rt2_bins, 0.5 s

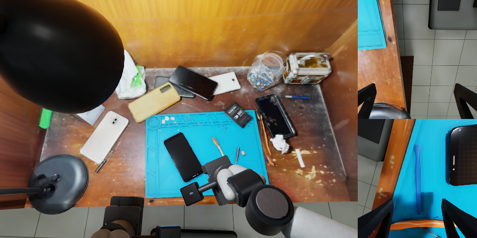R 413 -29 43, -3 6 -100, 92 40 0, 57. L 305 180 135, 0 0 -100, -100 1 0, 89. Camera 373 69 635, 37 2 -93, 2 -100 -1

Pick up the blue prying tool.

0 128 128 128 128 128 128 90 128 128 128 128 128 128 2
